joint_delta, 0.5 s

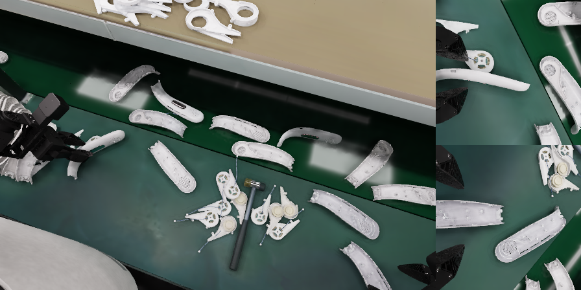R joints 51 -54 -44 -97 -6 19 68, 236 -585 81, 25 24 -94, 71 -71 0, 85. L joints 15 64 -7 -130 76 63 25, 302 275 39, 33 -17 -93, -48 -87 -1, 41. Camera 146 -204 759, 38 13 -91, 33 -95 0

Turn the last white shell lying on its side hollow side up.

L496476483488506507536489
